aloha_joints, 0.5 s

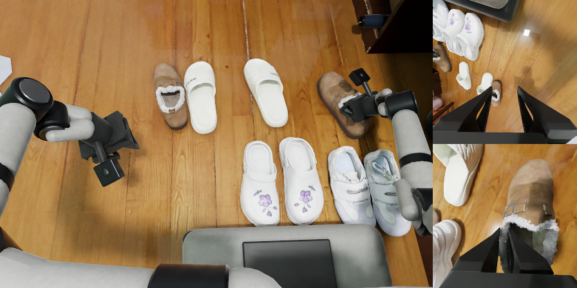R joints -15 10 5 -67 -23 43 -52, 550 -266 72, 36 34 -87, 41 -89 -18, 15. L joints -58 74 -64 -81 -51 -67 -18, 357 348 294, 0 -33 -94, -32 89 -31, 48. Camera 75 167 977, 39 -3 -92, -5 -100 1
[-1.012, 1.293, -1.121, -1.419, -0.890, -1.175, -0.322, 0.53, -0.264, 0.177, 0.092, -1.172, -0.397, 0.758, -0.914, 0.16]

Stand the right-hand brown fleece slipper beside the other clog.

[-1.012, 1.293, -1.121, -1.419, -0.890, -1.175, -0.322, 0.54, -0.241, 0.240, 0.047, -1.369, -0.373, 0.895, -0.969, 0.00]
